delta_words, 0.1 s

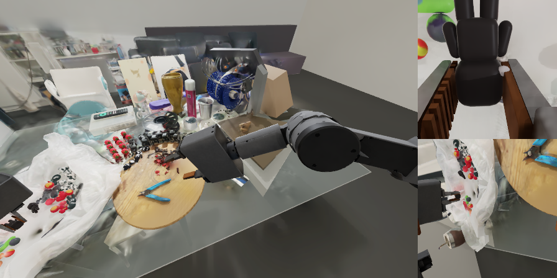R -77 304 224, -84 53 10, 53 85 -7, 68. L -550 456 138, -14 99 -4, 21 7 98, 19. Base. Camera 529, 0 67 74, 100 0 0

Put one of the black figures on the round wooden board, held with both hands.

R right 0 L up 8 away 1 cw 5 close 6 B500500500
